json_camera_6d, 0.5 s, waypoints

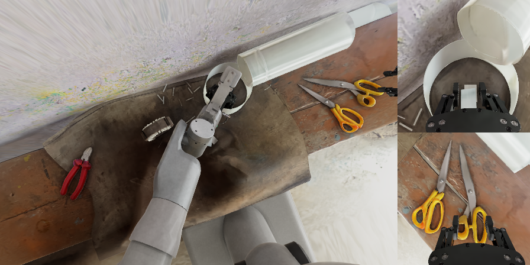R 529 -142 655, -47 -12 88, 38 -92 7, 41. L 84 -135 743, 35 -59 73, 88 47 -3, 31. Camera 767, 0 -8 -100
{"right": {"position": [0.529, -0.142, 0.655], "rotation": [-0.800, -0.361, -0.478, 0.376, -0.924, 0.069], "gripper": 0.041}, "left": {"position": [0.084, -0.135, 0.743], "rotation": [0.325, -0.650, -0.687, 0.879, 0.475, -0.034], "gripper": 0.031}}

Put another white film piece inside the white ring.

{"right": {"position": [0.529, -0.142, 0.655], "rotation": [-0.801, -0.361, -0.478, 0.376, -0.924, 0.068], "gripper": 0.042}, "left": {"position": [0.079, -0.118, 0.720], "rotation": [0.326, -0.661, -0.676, 0.881, 0.471, -0.036], "gripper": 0.041}}
